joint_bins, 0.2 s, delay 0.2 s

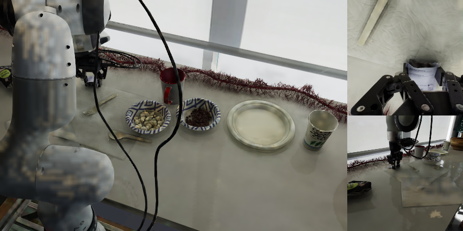R joints 16 32 11 -113 -12 144 19, 546 282 14, 0 -1 -100, -29 96 -1, 47. Camera -268 -374 912, 63 25 -73, 37 -93 0

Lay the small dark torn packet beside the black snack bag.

129 123 134 137 129 113 123 17
